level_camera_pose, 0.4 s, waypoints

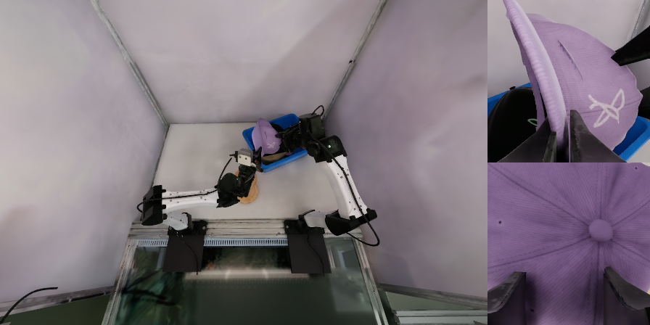R 139 591 469, -31 62 72, 43 77 -47, 36. L 49 565 399, 32 -29 90, 90 -20 -39, 5. Camera 976, -2 86 51, 100 2 0
R535648367469562572543577453036 L512641350532471590590480461005

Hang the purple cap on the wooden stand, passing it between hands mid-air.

R535648367470563572544576452000 L513642350533471590590480461045
